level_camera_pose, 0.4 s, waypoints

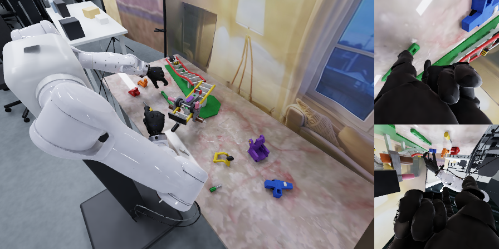R -193 619 615, -65 36 67, -32 66 -67, 39, tips -21 -126 181, -18 -177 185, -18 -134 104, -4 -136 98, 14 -135 95. L -174 711 976, 13 96 -23, 87 0 50, 35, tips 5 130 197, 7 176 185, 1 131 108, 14 131 99, 30 132 94. Camera 773, 0 75 66, 100 0 0
R452655404435536567468566433039t500500500i500500500m500500500r500500500l500500500 L457678494513596477587500550035t500500500i500500500m500500500r500500500l500500500

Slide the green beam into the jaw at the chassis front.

R452655404435536567468566433041t501499500i501501499 L458685493514596477587499550037
